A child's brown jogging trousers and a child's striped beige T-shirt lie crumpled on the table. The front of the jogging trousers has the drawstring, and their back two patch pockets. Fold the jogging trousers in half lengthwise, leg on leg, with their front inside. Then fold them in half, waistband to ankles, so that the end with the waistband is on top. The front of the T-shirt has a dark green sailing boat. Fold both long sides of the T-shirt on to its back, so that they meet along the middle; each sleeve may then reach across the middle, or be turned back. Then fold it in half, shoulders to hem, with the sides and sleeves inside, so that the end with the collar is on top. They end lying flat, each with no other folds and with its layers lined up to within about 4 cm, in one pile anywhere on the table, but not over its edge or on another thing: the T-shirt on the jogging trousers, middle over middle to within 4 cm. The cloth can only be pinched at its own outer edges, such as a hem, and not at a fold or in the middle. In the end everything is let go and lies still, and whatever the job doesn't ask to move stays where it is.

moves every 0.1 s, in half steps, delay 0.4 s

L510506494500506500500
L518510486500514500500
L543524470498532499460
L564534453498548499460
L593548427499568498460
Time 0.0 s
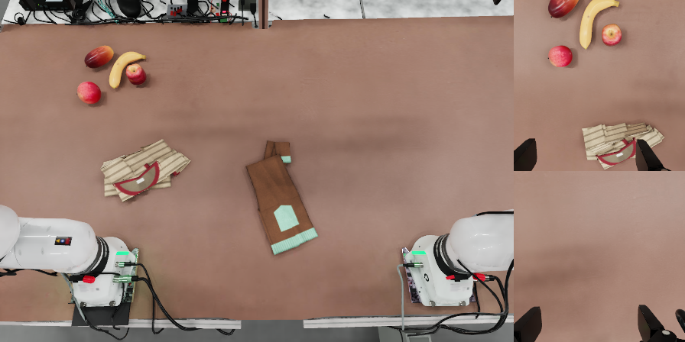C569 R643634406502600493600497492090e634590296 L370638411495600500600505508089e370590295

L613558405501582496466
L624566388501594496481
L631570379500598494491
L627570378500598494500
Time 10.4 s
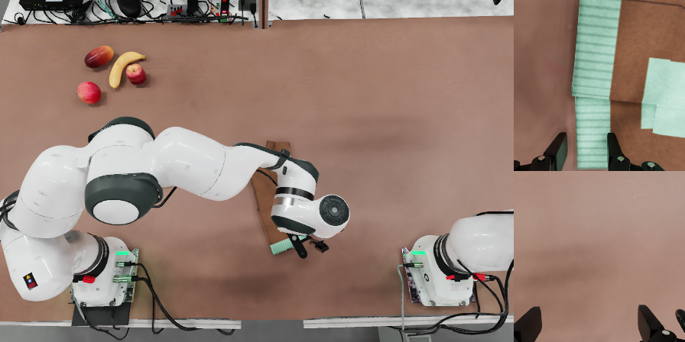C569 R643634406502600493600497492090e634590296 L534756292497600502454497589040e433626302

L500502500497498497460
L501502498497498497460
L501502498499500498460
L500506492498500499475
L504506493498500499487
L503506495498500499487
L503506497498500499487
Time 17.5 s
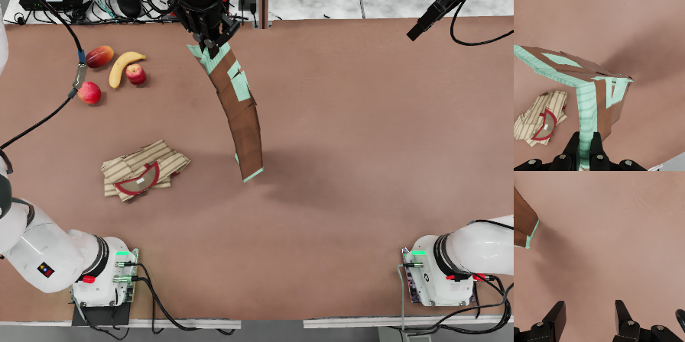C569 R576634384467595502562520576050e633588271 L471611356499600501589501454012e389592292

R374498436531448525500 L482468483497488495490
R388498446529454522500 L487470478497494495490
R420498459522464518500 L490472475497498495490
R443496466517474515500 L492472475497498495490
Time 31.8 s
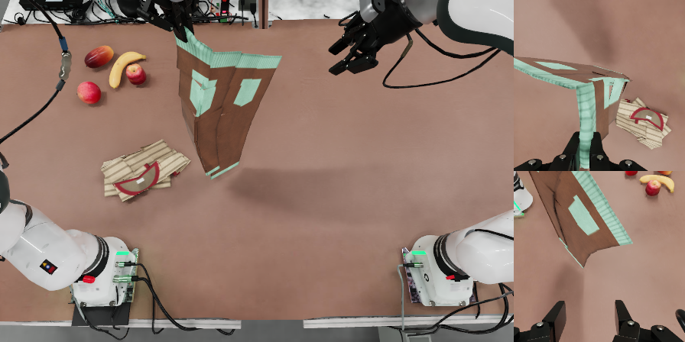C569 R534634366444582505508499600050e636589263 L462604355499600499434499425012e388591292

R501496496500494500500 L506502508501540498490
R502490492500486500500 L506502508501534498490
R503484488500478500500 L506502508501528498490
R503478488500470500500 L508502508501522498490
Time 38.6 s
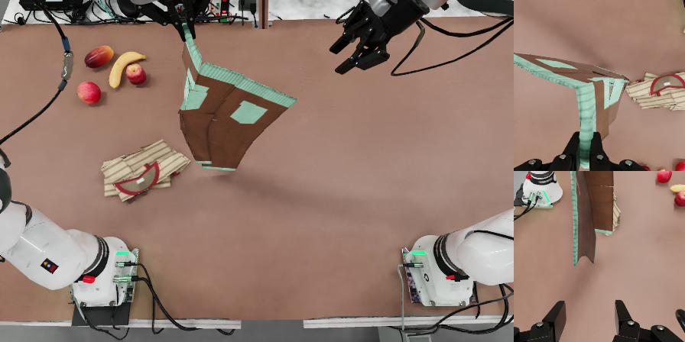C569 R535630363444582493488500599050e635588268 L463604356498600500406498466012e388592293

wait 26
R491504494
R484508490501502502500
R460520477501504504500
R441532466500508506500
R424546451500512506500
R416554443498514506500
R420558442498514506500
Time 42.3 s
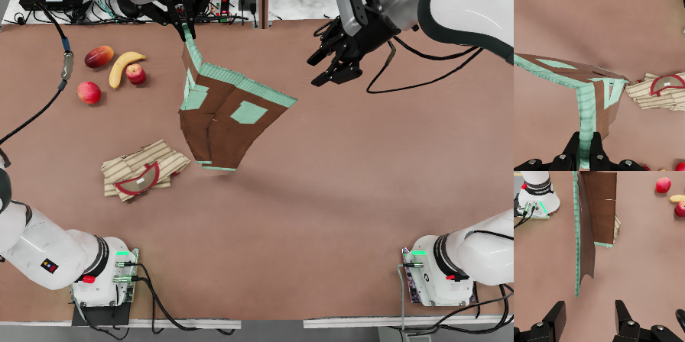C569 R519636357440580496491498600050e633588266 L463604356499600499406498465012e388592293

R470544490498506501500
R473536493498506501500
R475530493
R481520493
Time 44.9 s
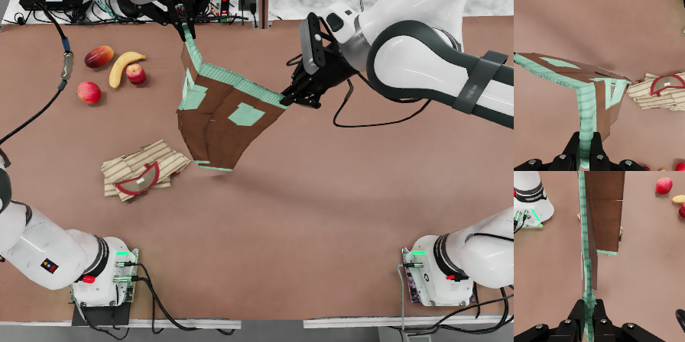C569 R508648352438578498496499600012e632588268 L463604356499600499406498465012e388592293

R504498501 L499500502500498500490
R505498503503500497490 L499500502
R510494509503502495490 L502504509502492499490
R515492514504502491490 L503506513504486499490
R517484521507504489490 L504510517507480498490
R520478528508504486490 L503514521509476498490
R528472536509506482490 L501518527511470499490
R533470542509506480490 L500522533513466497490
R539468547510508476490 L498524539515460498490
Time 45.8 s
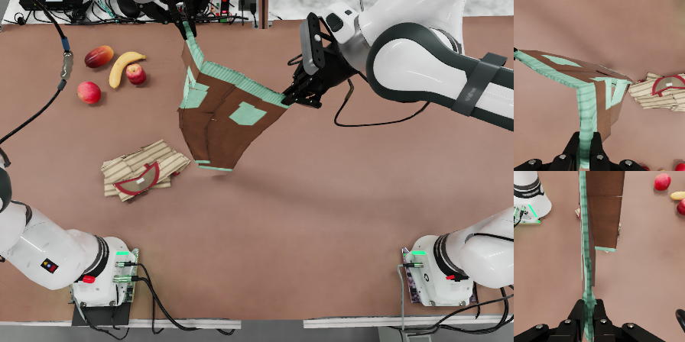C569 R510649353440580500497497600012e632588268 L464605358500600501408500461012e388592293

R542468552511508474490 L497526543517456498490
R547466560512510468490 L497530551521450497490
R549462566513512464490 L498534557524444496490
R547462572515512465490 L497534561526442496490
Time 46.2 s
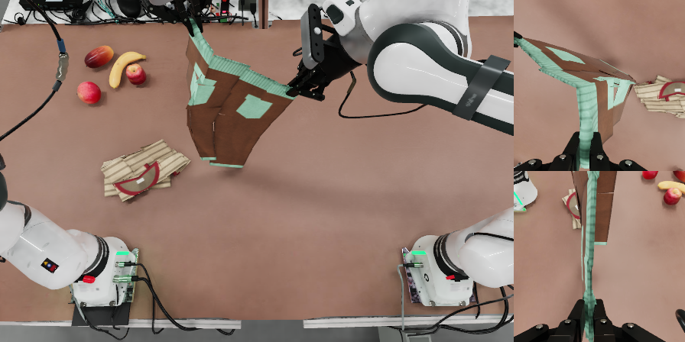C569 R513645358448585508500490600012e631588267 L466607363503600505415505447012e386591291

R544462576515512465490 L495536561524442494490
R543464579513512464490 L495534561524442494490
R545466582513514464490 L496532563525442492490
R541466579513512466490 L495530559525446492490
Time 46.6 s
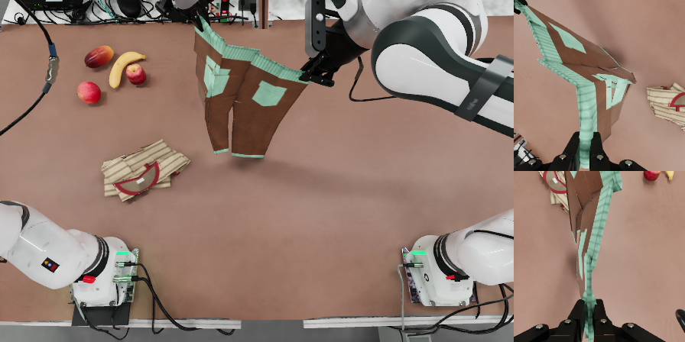C569 R522640366463591520504480598012e629588268 L469612371506599514433514427012e384590289

R539468574512512470490 L496526555523450491490
R534472567509510471490 L496522547523456491490
R533474562509510473490 L497518545520458493490
R529478555508510477490 L496512538520466495490
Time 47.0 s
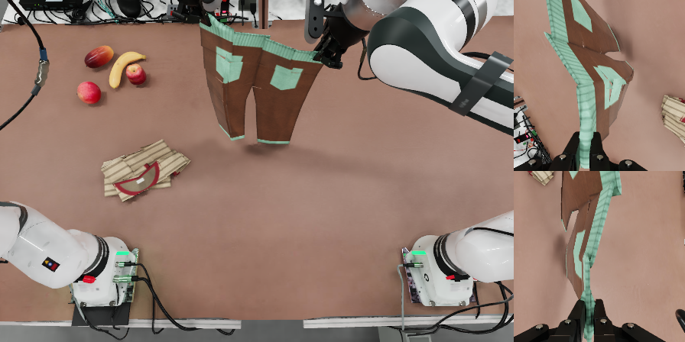C569 R529635376481593532506469595012e626588271 L470617380506597524458525413012e383589286

R524480550507508481490 L498508532517470496490
R520484542504506485490 L497504526515476498490
R520486536502506486490 L498502522515480498490
R517490529501506490490 L497498518513486499490
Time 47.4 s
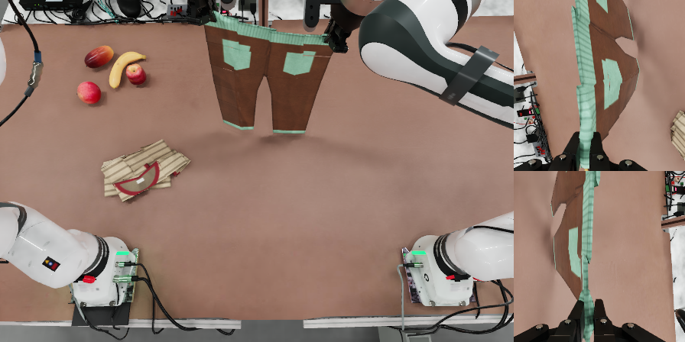C569 R534631384494591540506460592012e624588275 L471622387506594532480533408012e382589285

R512492524498504491490 L496496514512490501490
R510496519498504493490 L496494509510494503490
R508498517497504495490 L496492507509496504490
R506498516497502495490 L497490505509498506490
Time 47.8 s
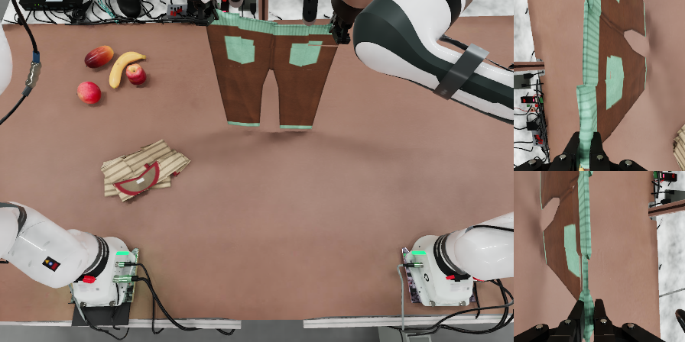C569 R537629387501590544506456590012e623588278 L471623390506593536492537407012e382589285

R507500514495502497490 L497490505509498506490
R505500514495502497490 L499490504509498506490
R503500513 L500492500507500504490
R499500510 L502494499
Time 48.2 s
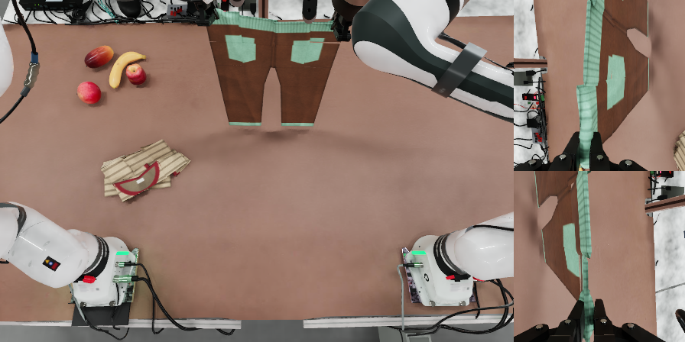C569 R537628388502589545506455589012e622588279 L471624391506593537494537407012e381589285

R498500506
hold
hold
R503498495
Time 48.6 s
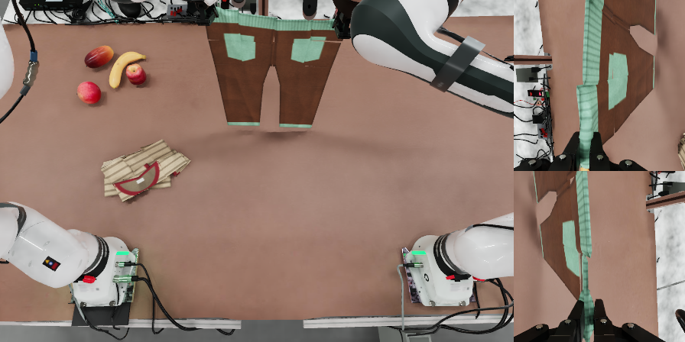C569 R538628390504590543507457590012e621589280 L471623391504591540494541409012e382589285

R503498497
R505498497
R505498497
R505498497
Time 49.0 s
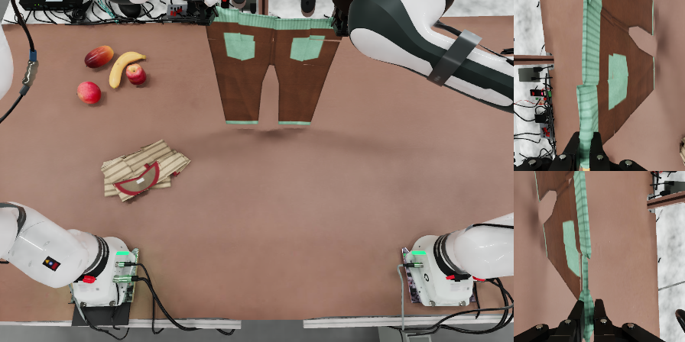C569 R537628390504591542507457590012e621589282 L471622391504591541493541409012e381589284

R505498497
R505500497
R505500497
R505500497
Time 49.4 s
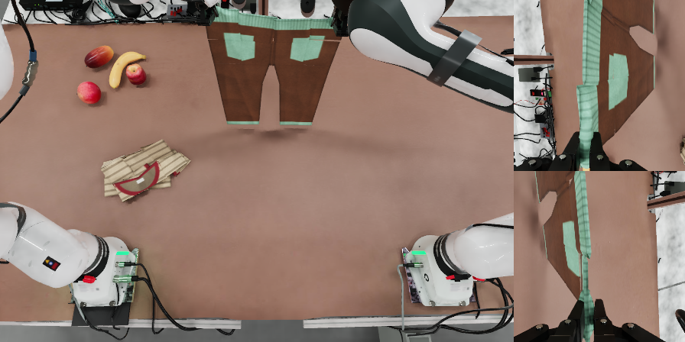C569 R537628390504590542506457590012e621589282 L471623392504591541494541409012e381589284

R505500497
R505500497
R504502499
R502504499
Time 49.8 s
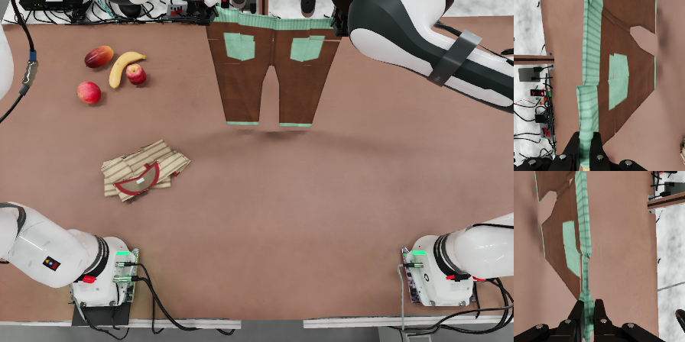C569 R537628390504590543506457590012e621589282 L471623392504591541494541409012e381589284

R502504499
hold
hold
hold
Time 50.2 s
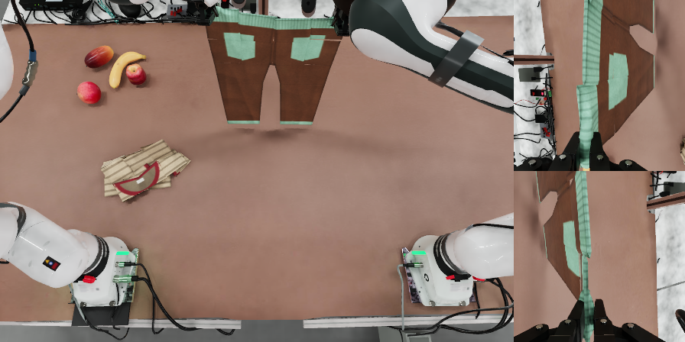C569 R537628390504590543506457590012e621589281 L471623392504591541494541409012e381589284

hold
hold
hold
hold
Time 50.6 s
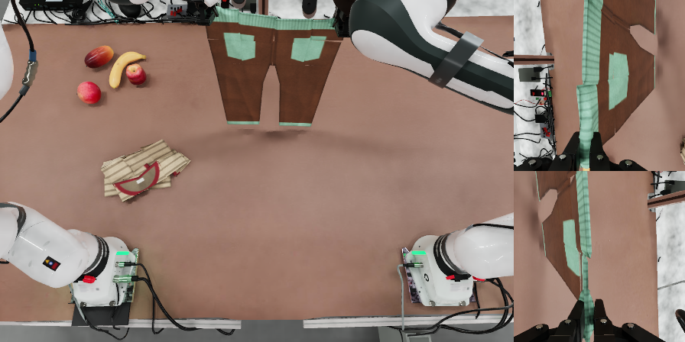C569 R538628390504590543506457590012e621589281 L471623392504591541494541409012e381589284

hold
hold
hold
hold
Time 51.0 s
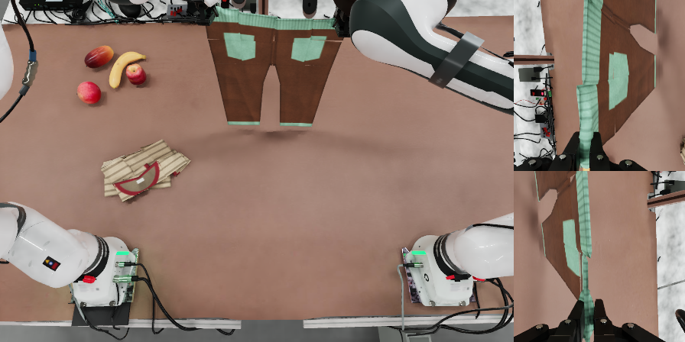C569 R538628390504590543506457590012e621589281 L471623392504591541494541409012e381589284

hold
hold
hold
hold
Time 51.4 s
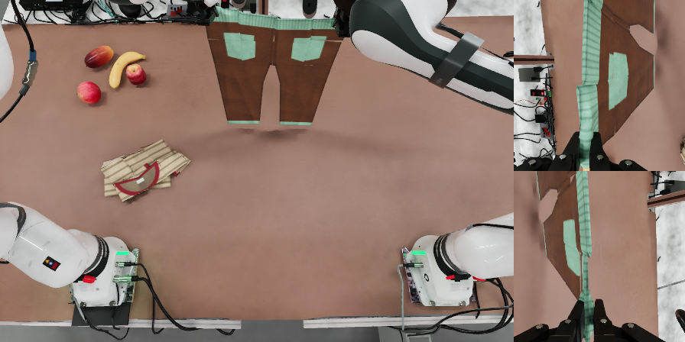C569 R538628390504590543506457590012e621589281 L471623392504591541494541409012e381589284

hold
hold
hold
hold
hold
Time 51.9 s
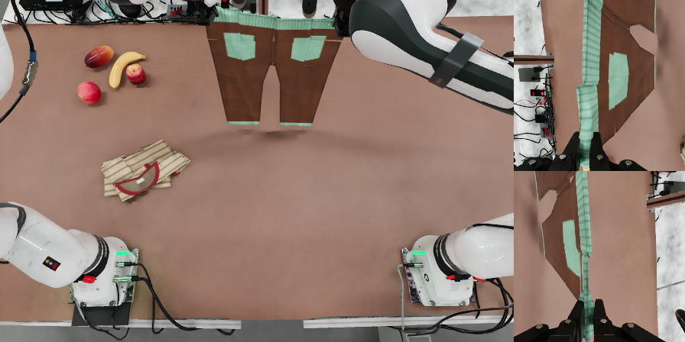C569 R538628390504590543506457590012e621589281 L471623392504591541494541409012e381589284

hold
hold
hold
hold
hold
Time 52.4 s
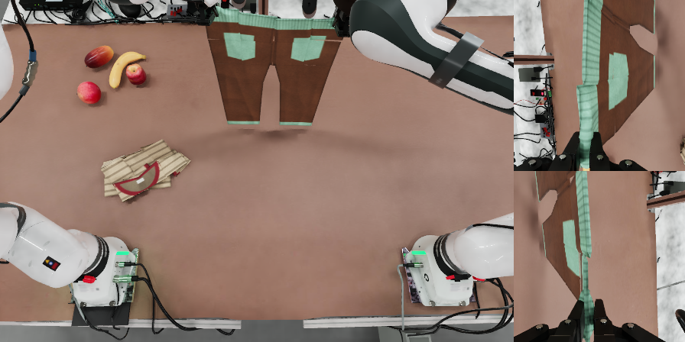C569 R538628390504590543506457590012e621589280 L471623392504591541494541409012e381589283

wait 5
R497514472 L497514470
R494528443 L496526443
R491560382 L494558381
R492584331504502501490 L489584328
R497616282506506500490 L481618278
R504640255510506501490 L472642251504498499490
R512658247513506499490 L464662241506498500490
R517668252513506499490 L459670243509498498490
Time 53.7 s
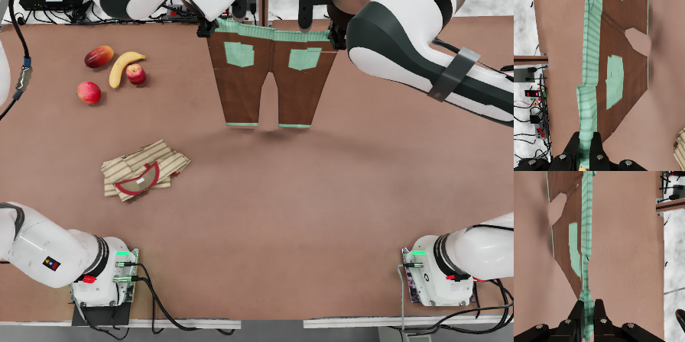C569 R534635379502591541504459591012e624589273 L471629381504592540493540409012e377588276

R520666272513508499490 L460666262509498496490
R516660289512508501490 L464658280509498496490
R509660306512506501490 L469654294510500494490
R503660313510506503490 L478654300510500494490
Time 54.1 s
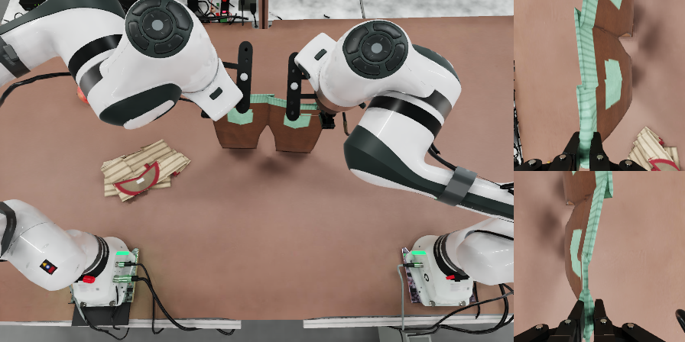C569 R530657340502591542503458591012e632591254 L470652343502592540493540409012e365590256

R500658326510504503490 L484650314508502494490
R497656338510504501490 L488646325507502496490
R495648354508504500490 L494636341507502496490
R489648361506504500490 L499630351507502496490
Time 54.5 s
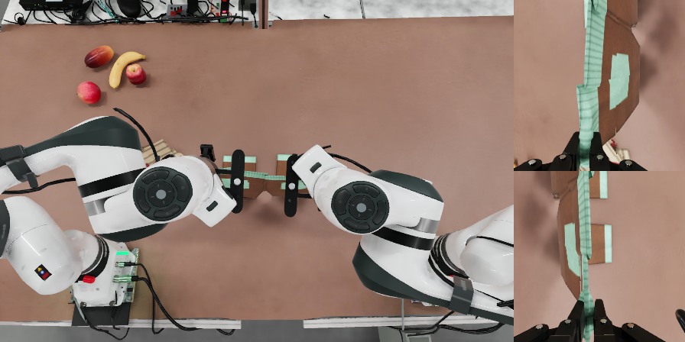C569 R531683307503589545504454589012e639595242 L465679310501590543494543410012e353596242

R484638380 L504622365503504497490
R480630396 L509618370499504498490
R479620408498504499490 L511616377494504500490
R474610409 L514618382491502502490
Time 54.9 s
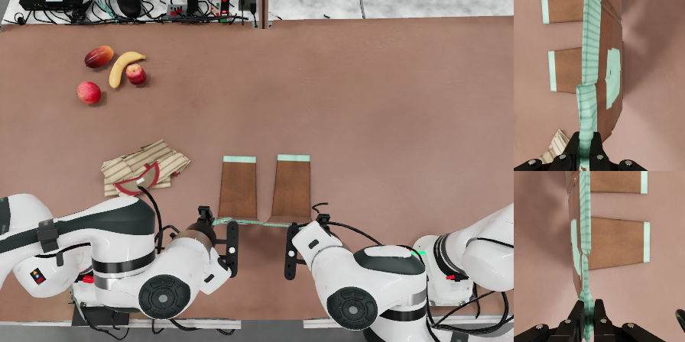C569 R532706283502585552505448585012e637597237 L461702287502587549495549413012e349599237

R474602411 L515614388491502502490
R476596411501502498490 L517610389493502502490
R478584418 L519592393493502502490
R480574427504504501490 L523576396493504502490
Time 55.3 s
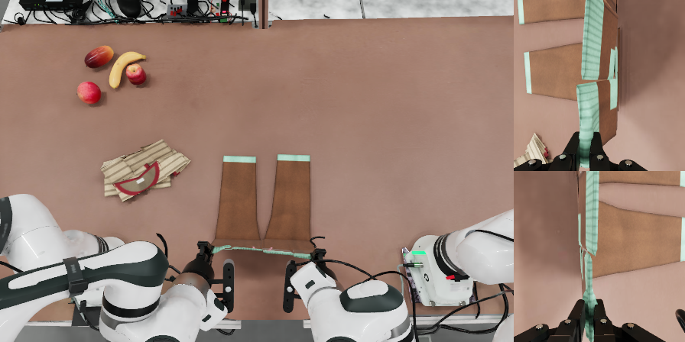C569 R532726269503585553506447585012e627599235 L460719273505585553495553416012e355599234

R481558447506504502490 L524552409493504502490
R481546460508502502490 L524534422494504500490
R487536470506502502490 L525514434492504500490
R491526477 L527500443490504497490
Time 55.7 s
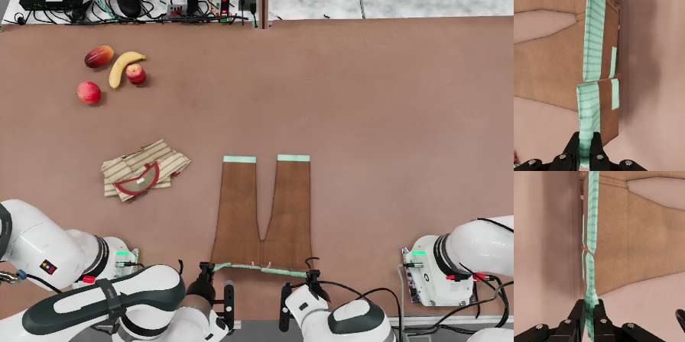C569 R530740257504586551504449586012e618603230 L458736263503584554496554416012e366599231

R492518481 L526492449490504497490
R494516482 L525488451490504497490
R495514480 L524488448490504497490
R495514480 L524488448490504497490
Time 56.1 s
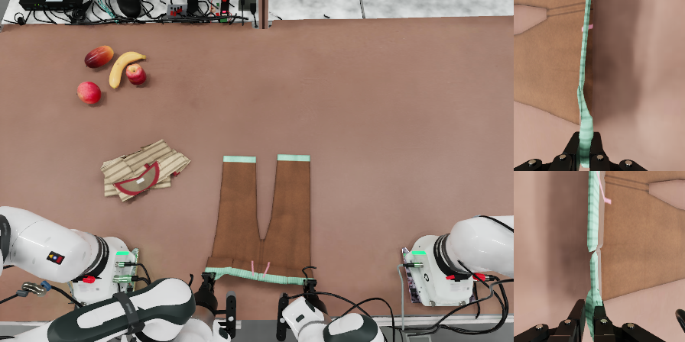C569 R529744254503584554504445584012e615607225 L458742259502584555495555416012e372601229

R495514480 L520490454492504498490
R495514478 L510494468494504498490
R495514478 L502496484
R495514478 L497498497
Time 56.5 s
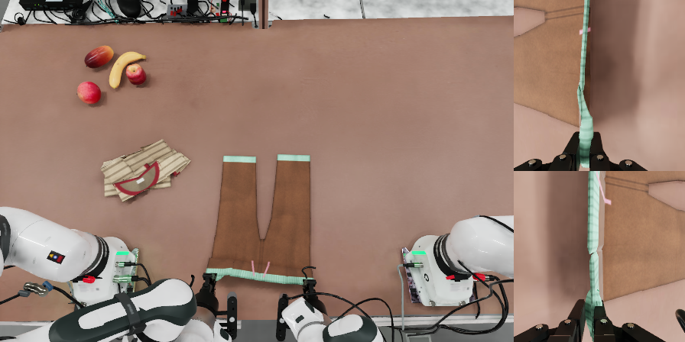C569 R529744255503584555504445583012e615608224 L460741257503584554495554416012e373601229

R495514480 L495500503
R495514480 L497500505
R495514480 L498500508
R495514480 L498500508
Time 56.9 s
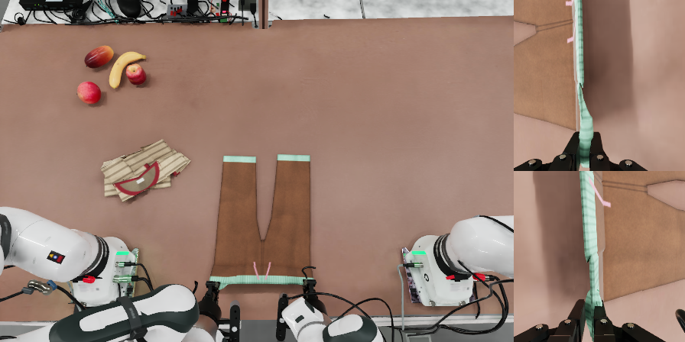C569 R529744255504584555504445583012e615608224 L462740252505586551494551414012e373600231

R495514480 L498500508
R495514480 L498500508
R495514480 L498500506
R495514480 L498500506
R495512480 L501498504
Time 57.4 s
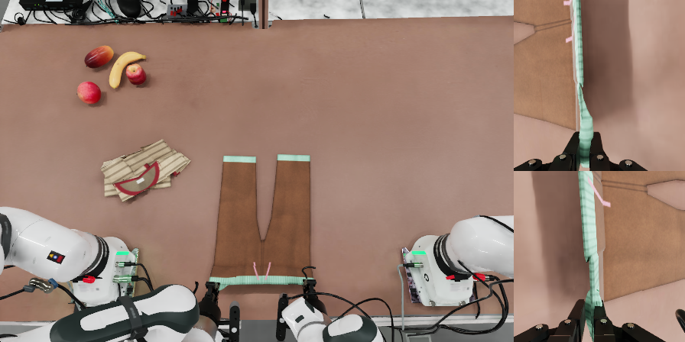C569 R529744255504584555504445584012e615608224 L461740252505586551494551414012e373599231

R495512480 L501498502
R495512480 L503498503
R496512483
R498512485
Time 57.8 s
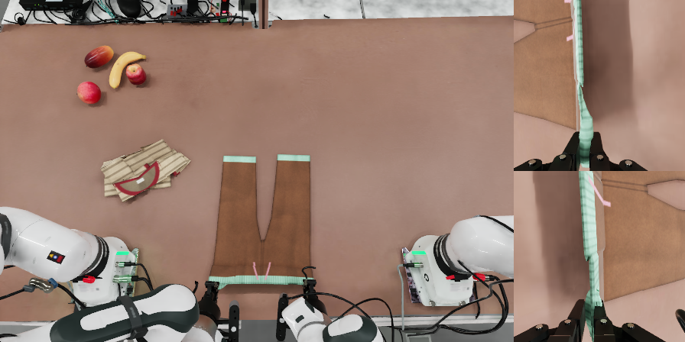C569 R529744255504584555504445584012e615608224 L461741253504586551494551414012e373599231

R498512485
R498512485
R498512485500502500528 L502498501500500500528
R499512487500502500528 L502498501500500500528
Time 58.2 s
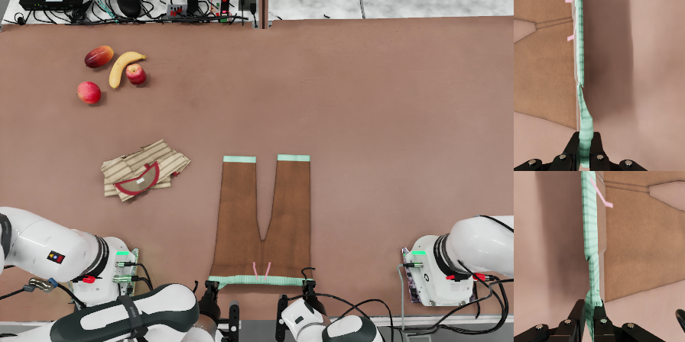C569 R528744254503584554505446584012e615608224 L461741253504586551494551414012e373599231

R499510487500504500528 L502498501500500500528
R494506490500502500516 L500500500502500501519
R489500495 L501500498502500501507
R488496497
R490496497
